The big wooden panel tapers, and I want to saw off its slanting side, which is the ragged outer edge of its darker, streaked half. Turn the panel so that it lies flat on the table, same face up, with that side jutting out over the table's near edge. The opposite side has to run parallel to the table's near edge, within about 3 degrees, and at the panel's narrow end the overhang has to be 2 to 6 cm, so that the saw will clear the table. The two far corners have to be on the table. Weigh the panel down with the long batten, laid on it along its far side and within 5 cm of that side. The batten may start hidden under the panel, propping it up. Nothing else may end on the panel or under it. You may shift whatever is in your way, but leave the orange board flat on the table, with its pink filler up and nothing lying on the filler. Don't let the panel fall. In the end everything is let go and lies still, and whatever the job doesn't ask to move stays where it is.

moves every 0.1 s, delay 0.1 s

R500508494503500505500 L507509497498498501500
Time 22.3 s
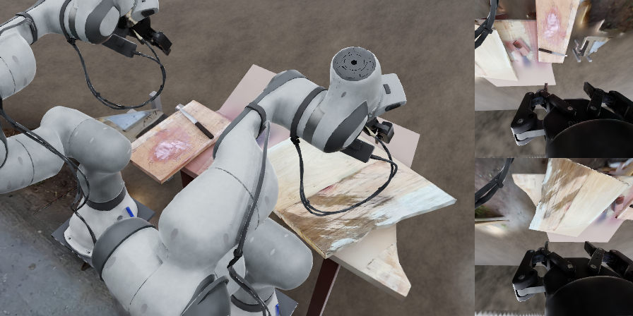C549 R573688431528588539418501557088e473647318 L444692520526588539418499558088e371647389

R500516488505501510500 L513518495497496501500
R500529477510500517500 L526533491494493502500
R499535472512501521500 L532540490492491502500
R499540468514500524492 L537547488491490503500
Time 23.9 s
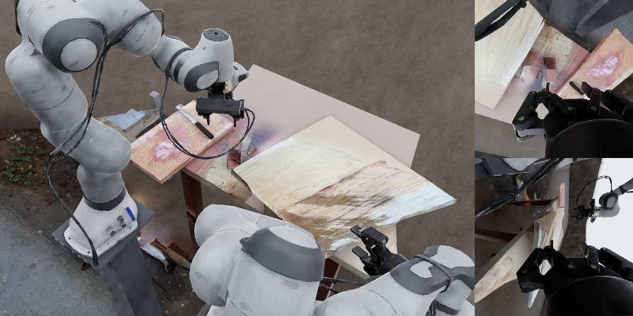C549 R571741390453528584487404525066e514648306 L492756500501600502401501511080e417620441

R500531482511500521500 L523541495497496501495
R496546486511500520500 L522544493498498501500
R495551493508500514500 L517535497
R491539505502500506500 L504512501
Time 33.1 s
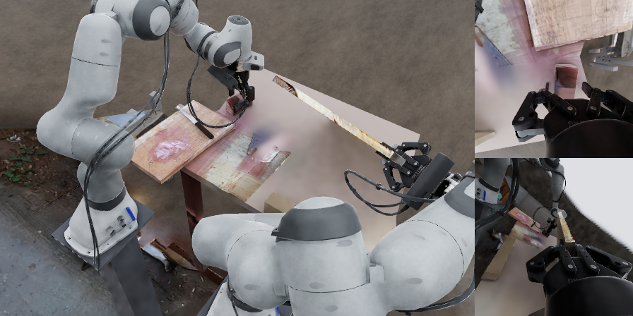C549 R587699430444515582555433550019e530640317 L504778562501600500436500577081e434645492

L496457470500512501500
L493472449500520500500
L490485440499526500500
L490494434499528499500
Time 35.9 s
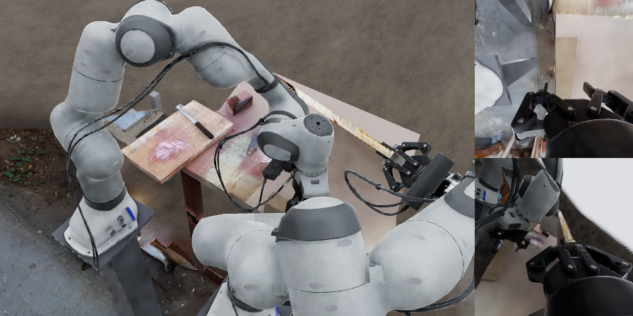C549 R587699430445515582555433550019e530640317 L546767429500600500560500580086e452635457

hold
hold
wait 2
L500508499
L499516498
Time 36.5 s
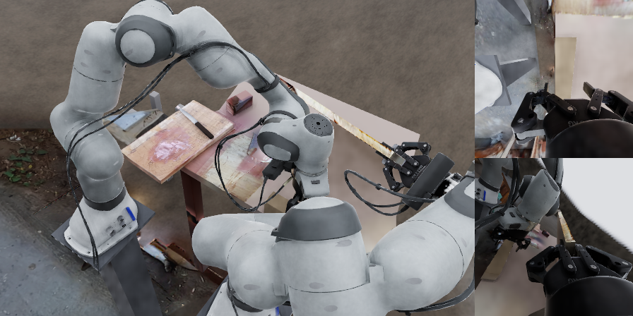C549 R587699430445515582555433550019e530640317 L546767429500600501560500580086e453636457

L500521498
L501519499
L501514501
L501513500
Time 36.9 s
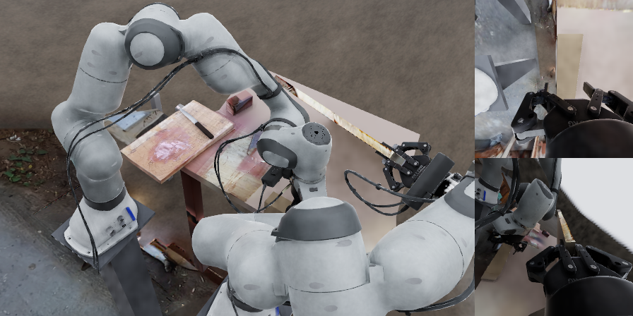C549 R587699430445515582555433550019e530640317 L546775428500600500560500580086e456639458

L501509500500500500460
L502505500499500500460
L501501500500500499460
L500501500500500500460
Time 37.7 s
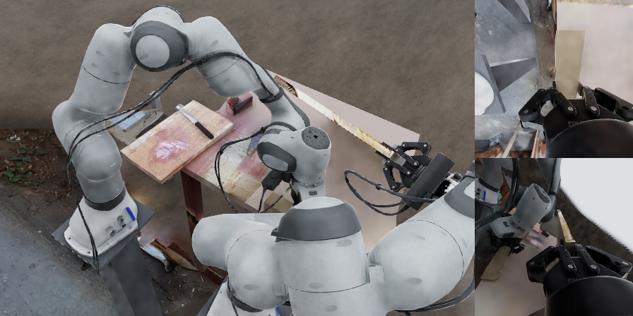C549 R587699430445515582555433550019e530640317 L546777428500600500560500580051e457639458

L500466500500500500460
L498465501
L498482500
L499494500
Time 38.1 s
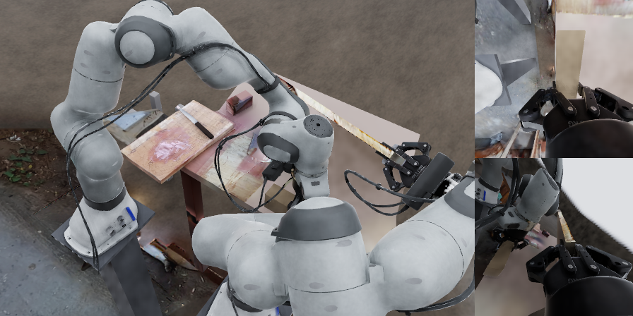C549 R587699430445515582555433550019e530640317 L546765429500600501560500580051e452635456

hold
L501499499
L501498500
hold
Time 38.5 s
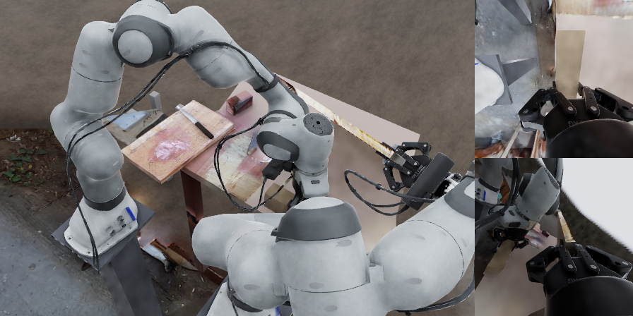C549 R587699430445515582555433550019e530640317 L546766428500600500560500580051e451634456

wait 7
L491499510500497500490
L482499521500495500490
L466498538500491500490
L458499545500488499490
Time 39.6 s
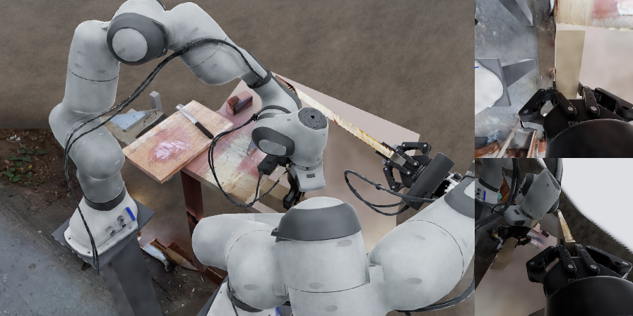C549 R587699430445515582555433550019e530640317 L540765437499600500553500585051e445630455

L453498549500486499490
L454498549500486499490
L455497548499487499490
L455497549500487499490
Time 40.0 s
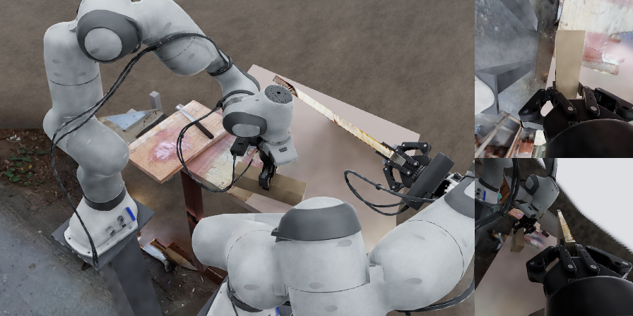C549 R587699430445515582555433550019e530640317 L520764458499600500534500594051e432623449

L456498551500486499490
L458498551500485500490
L466498551500480499490
L471499548500476499490
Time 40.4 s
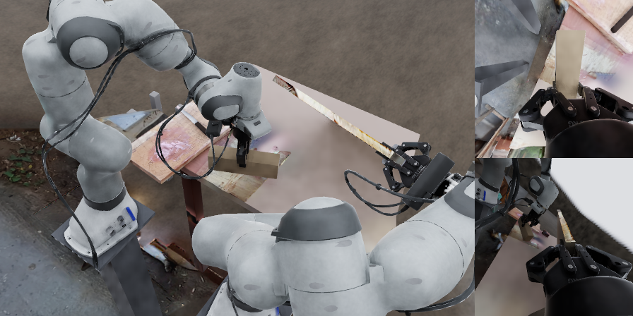C549 R587699430444515582555433550019e530640317 L503763480500600500509500600051e424621443

R498501498501500499490 L482499541500474500490
R497502497 L487499538500472500490
R492508493503500497490 L496499536500472500490
R489512490504501496490 L500500536500472500490
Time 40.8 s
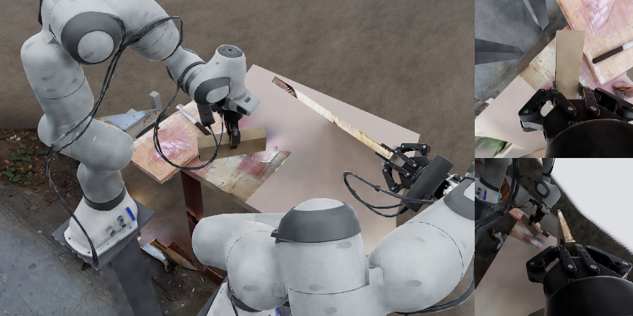C549 R586700428444515582554432549019e529641316 L496762497501600500468501595051e423621448

R484519486505501495490 L511501537500475501490
R482523484506501494490 L518501539501478501490
R480528483506500493490 L531501540500484501490
R480530482507500493490 L538501541500489501490
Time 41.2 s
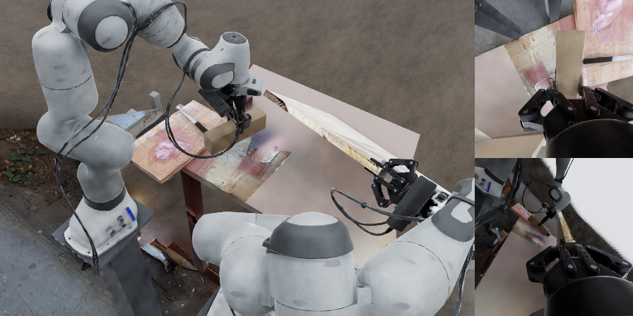C549 R579709422446513583548424543019e525643311 L503762512501600500440500580051e427624459

R480532483507500493490 L538501534500492501490
R480533483507501493490 L532501526501494501490
R481534485507501493490 L514501511
R482534485507501493490 L504501504
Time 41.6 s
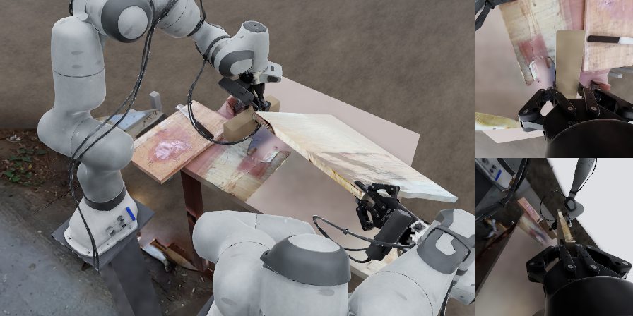C549 R571723415447511584539415535019e522648306 L516762522500600500433500574051e432629470

R484535486507500493490 L497502501
R485536487507500493490
R486537488507500492490
R486538490507500492490
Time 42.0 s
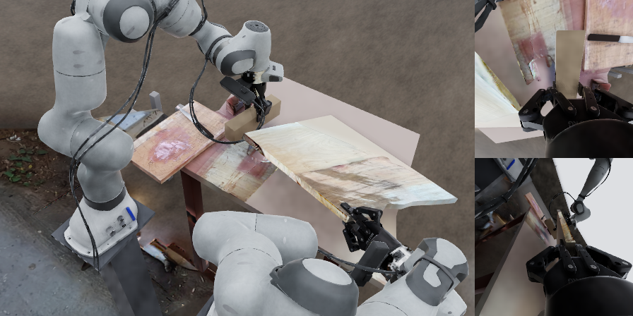C549 R565738409448508585530408527019e522656301 L515763522500600500433500574051e432630471

R487538491507500492490
R488539492507500493490
R490539493507500493490
R490539493507500493490
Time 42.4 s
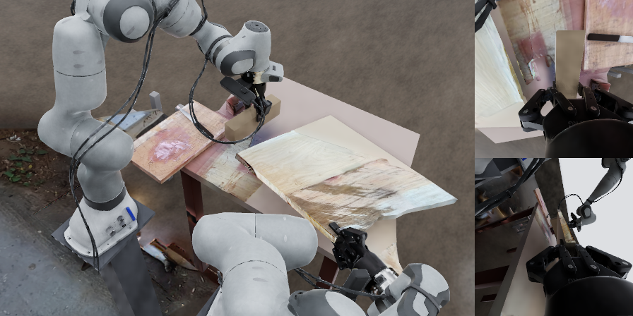C549 R560754405449505586520404518019e525667295 L515763522500600500433500574051e432630471

R492538495507500493490
R493537496506500493490
R494534497506500493490
R495531498505500494490
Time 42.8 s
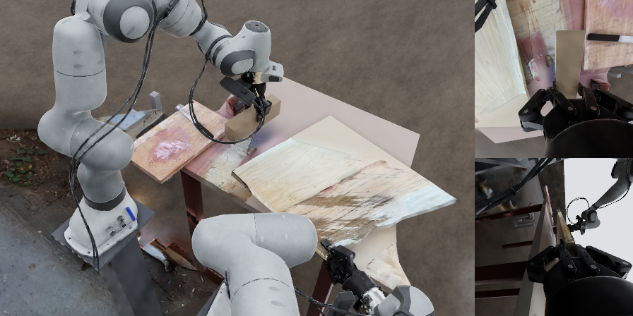C549 R558770403450502586510401509019e529680291 L515763522500600500433500574051e432630471

R497526499505500494490
R497523499504500495490
R498519500504500496490
R498517500503500496490
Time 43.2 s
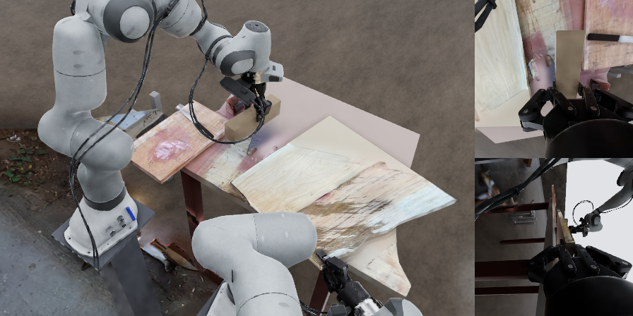C549 R557781402450501586504400503019e531690289 L515763522500600500433500574051e432630471

R499512500503500497490
R499508501502500497490
R499504501
R499502501
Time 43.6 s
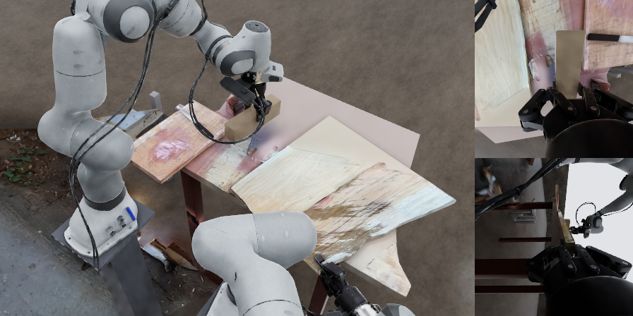C549 R557785402450500586501400500019e532695289 L515763522500600500433500574051e432630471

hold
hold
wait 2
R499500501501500498534 L509500493
R499500501500500499534 L518501486
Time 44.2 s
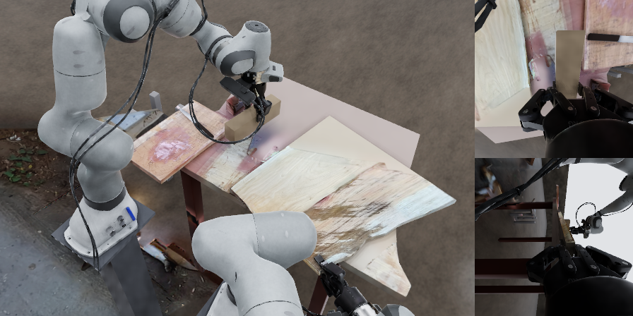C549 R557785402450500586500400500020e532696289 L516763522500600500433500574051e434630471

R499500501500500500533 L533501475
R501501498499500500524 L540502470
R505501489500500500516 L545501466
R509500482500500500507 L545502465
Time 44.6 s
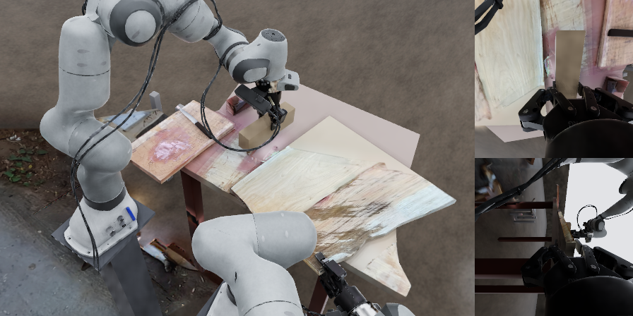C549 R557786402450500586500400500053e532695289 L532764509500600500433500574051e440633471

R514499475 L541503469
R515497475 L537506472
R514498477 L524513484
R513498479 L513519492
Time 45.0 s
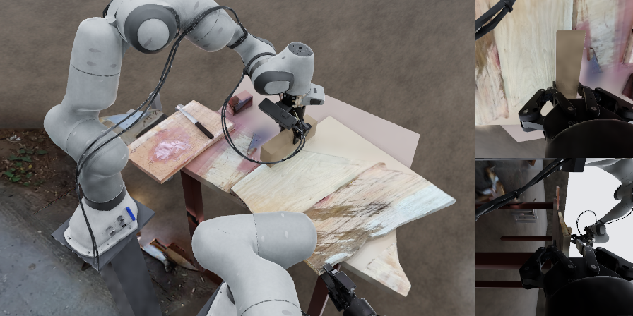C549 R562786392450500586500400500053e531694289 L547767497500600500433500574051e448638472

R507499489 L503518499
R503499496 L502514500
L501505500
hold
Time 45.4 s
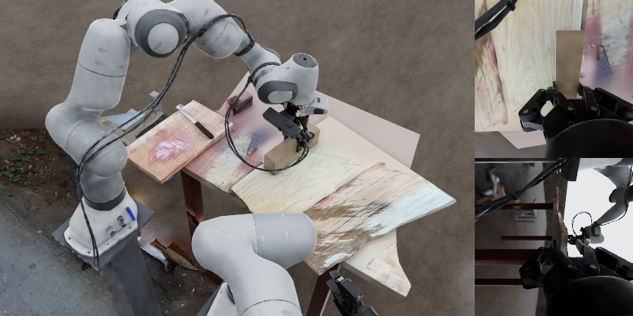C549 R564785389450500586500400500053e531694289 L548773497500600500433500574052e451641473

hold
hold
hold
R501490500495500497500 L500500500499500500525
R503481499490500494500 L500501500499500500525
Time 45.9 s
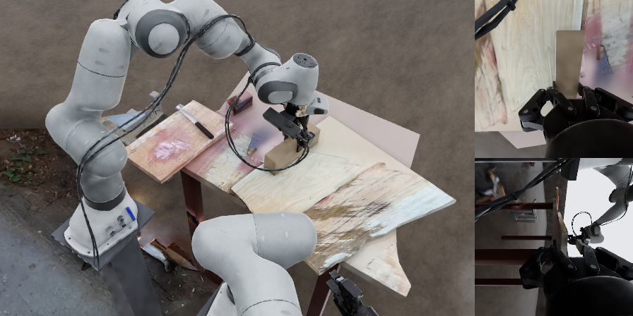C549 R565785389450501587499400501053e529688290 L548773497500600500433500574052e452641473

R503465499481500490500 L500501500499500500525
R504458500477501488500 L499501499500500500519
R510460507475501486500 L499502498500500500510
R515466513476501487500
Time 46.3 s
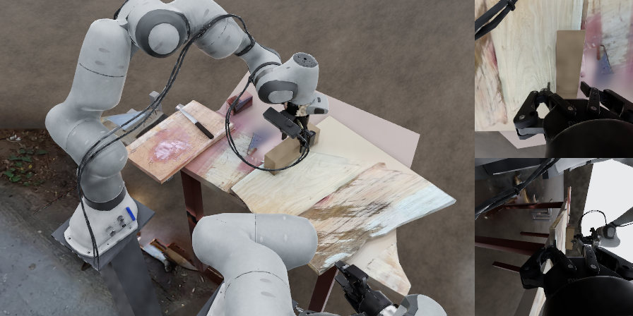C549 R568770389453536581482407531053e524666296 L548773497500600500433500574077e451641473

R530478528478501488500 L500487500
R540486539479500489500 L499472500
R547496546481500490500 L481466484500503501500
R546501546482500491500 L464473468500506501500
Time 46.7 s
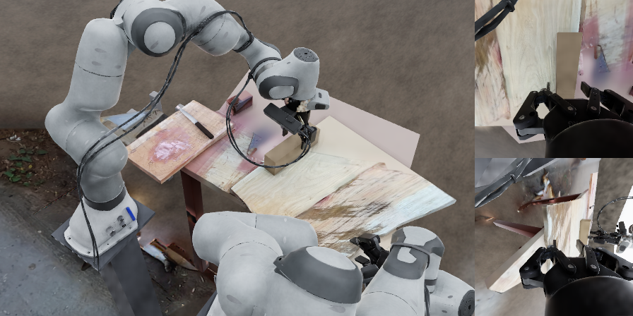C549 R584764403463566565467425557053e528648309 L546764496500600500434499575077e447636469

R546503543483501491495 L451491455500508500491
R546502543483501491495 L449498456500508499491
R547502542482500491493 L449503455499508499488
R547504542481500491500 L450502455500508499500
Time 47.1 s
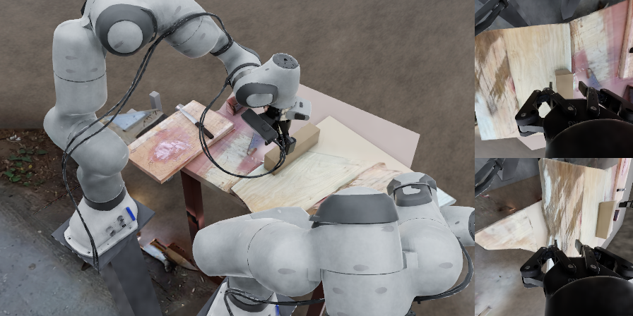C549 R603764422473584547459446573048e546640329 L526762477499600500444500583067e435626455

R547505543482501490500 L451508455500508499489
R547506544482501490500 L452516456500507499493
R544509545484501492500 L456526459500506499486
R544510546485500493500 L458530462500506499492
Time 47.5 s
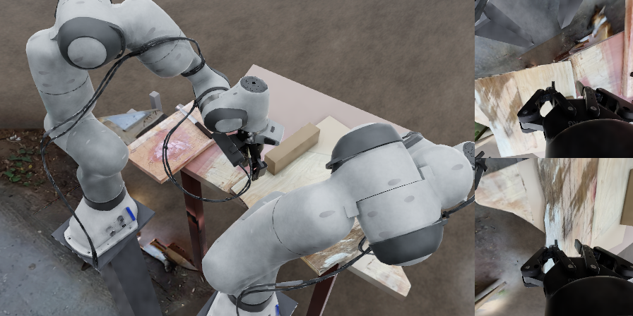C549 R621765441486596525454472584046e560639355 L506768459499600500453500588055e426621442

R542512548489500494500 L469525470500505499489
R541513548491501495500 L477518477500503499500
R538514549492501496500 L490508490
R537514551491500496500 L497503496
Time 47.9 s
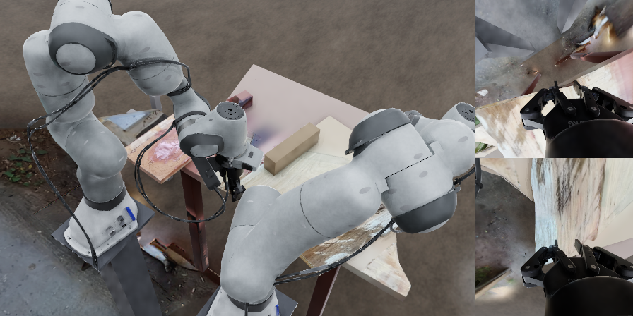C549 R637770461494599512453486587046e572650374 L496776449500600500458500591044e425621439

R535513552491500496500
R535512550492501496500
R529509538494501497500
R522507528495501498500
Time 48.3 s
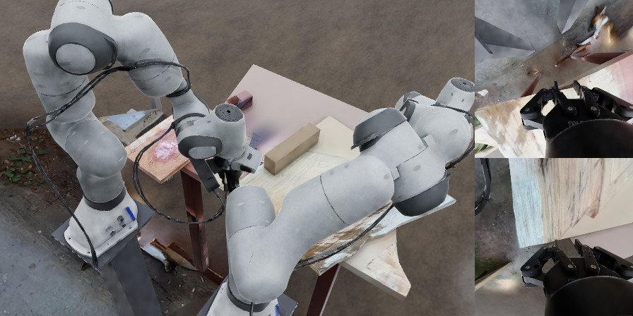C549 R649776482499600502452497588046e579666391 L496776449500600500457500590044e426621439

R512502512
R505499503
R501499497
R501499497
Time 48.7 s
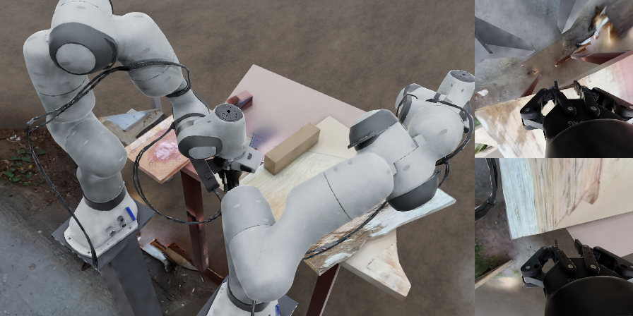C549 R652777485499600500453500588046e580673398 L496776449500600500457500590044e426621439

hold
hold
hold
hold
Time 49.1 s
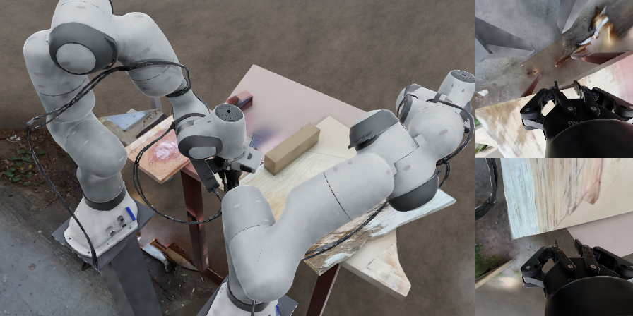C549 R652776485499600500453500588046e580673397 L496776449500600500457500591044e428622442

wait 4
R499512500 L500512500
R498524500 L500523500
R497529499 L504528502
R497523497 L506523505
R496508495 L507509505
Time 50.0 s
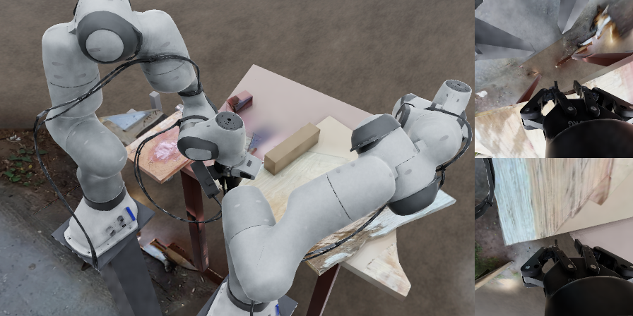C549 R651786484499600500453500588046e581675397 L497786450500600499457501590044e435625451

R495502495 L507502503
R496499494 L504498505
R497500494 L501499505500501500500
R499500490500503500500 L497499506500503500500
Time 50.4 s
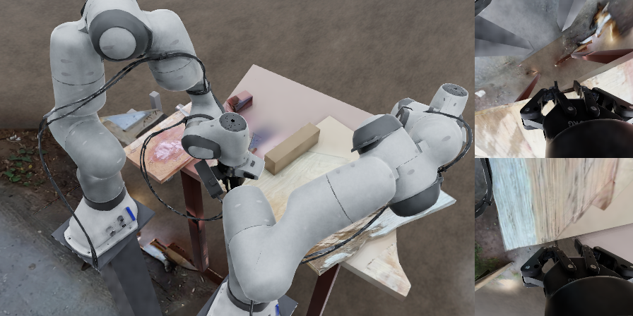C549 R650786482500600500453500588046e581674395 L498786451500600500458500591044e437626454

R498501485499505500500 L495500508500504500500
R496501478499506501500 L494499512500505500500
R494502476499506501500 L494498515500506499500
R493502474499506501500 L495497517500506499500
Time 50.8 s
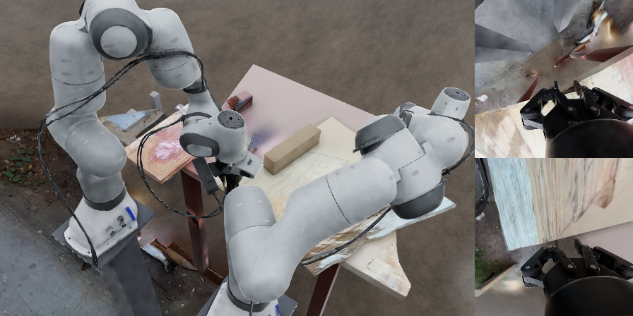C549 R650786476500600500460500592046e581670391 L495787455499600500465500594044e436626455

R492502475499507501500 L495497517500507499500
R491502476499507501500 L496497516500507499500
R491502476499507501500 L497497516501506499500
R490502477500507501500 L497497517501506499500
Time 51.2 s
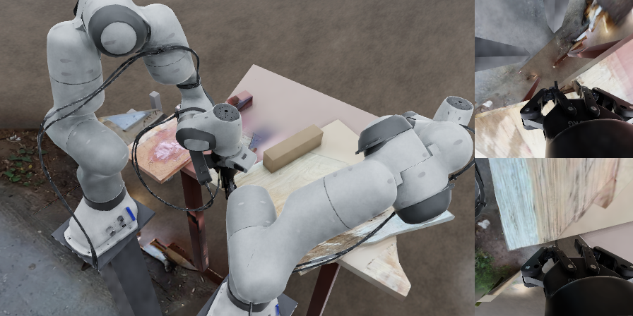C549 R648786467500600500469500595046e580665385 L492787462499600499474500597044e434626457

R489502476500507501500 L498498517501507499500
R488502476499507501500 L498498519500507499500
R487502477499507501500 L498498519500507499500
R487502478499507501500 L499498518500507498500
